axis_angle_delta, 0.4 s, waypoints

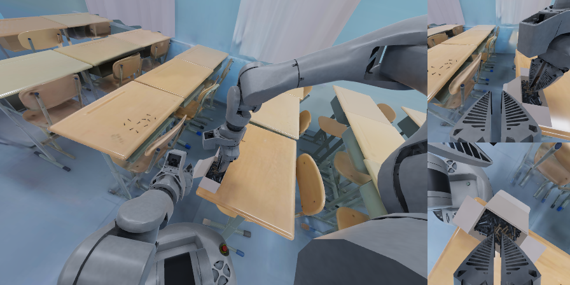R 388 -207 61, -1 -1 -100, 100 -9 -1, 13. L 384 -56 120, 73 -34 -60, -43 -90 0, 23. Base. Head -18 48. Camera 53 8 613, 63 -29 -72, -26 -95 17

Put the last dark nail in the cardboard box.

right position: 0.3 0.4 0.3; rotation: 0.55 -0.82 -0.12 0.7; gripper: 1.4
left position: 0.0 0.0 0.0; rotation: 0.14 0.62 0.77 0.1; gripper: 2.4
base: 0.0 0.0 0.0
head: 0.0 -0.1
